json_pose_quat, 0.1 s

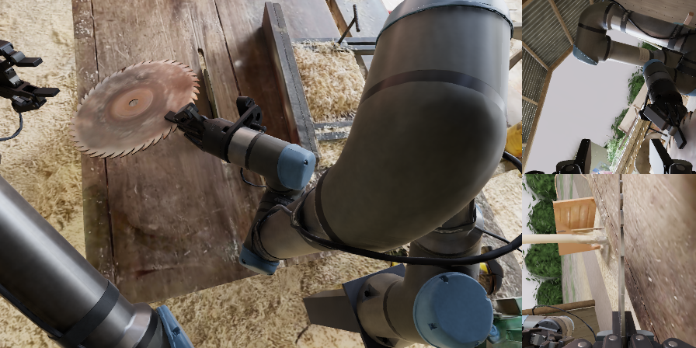R 509 66 129, 71 62 -34, -26 -22 -94, 4. L 570 267 229, -40 -88 25, -42 -7 -90, 53. Camera 126 71 724, 33 -24 -91, -29 -95 14
{"right": {"position": [0.509, 0.066, 0.129], "rotation": [0.523, -0.745, 0.340, -0.236], "gripper": 0.004}, "left": {"position": [0.570, 0.267, 0.229], "rotation": [0.305, -0.018, -0.611, 0.731], "gripper": 0.053}}

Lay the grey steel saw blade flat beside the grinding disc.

{"right": {"position": [0.514, 0.070, 0.116], "rotation": [0.518, -0.744, 0.345, -0.241], "gripper": 0.000}, "left": {"position": [0.561, 0.260, 0.230], "rotation": [0.338, 0.035, -0.614, 0.712], "gripper": 0.052}}
